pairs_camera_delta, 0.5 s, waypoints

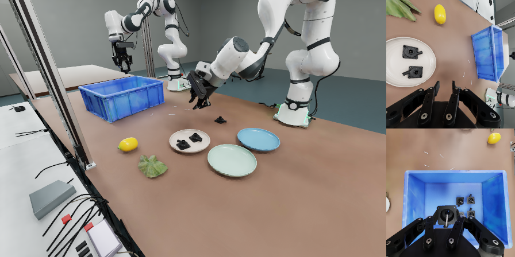R -476 -413 1180, 13 93 35, -60 36 -71, 54. L 1 -121 836, -46 48 75, -45 -85 27, 40. Camera 479, 0 -87 -49

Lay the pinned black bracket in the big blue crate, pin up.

R: position x=-56 y=+60 z=+89 rotation rx=+8.9 ry=-2.7 rz=+6.8 grip=-40 | L: position x=+11 y=+38 z=-15 rotation rx=-15.5 ry=+10.2 rz=-10.7 grip=-1
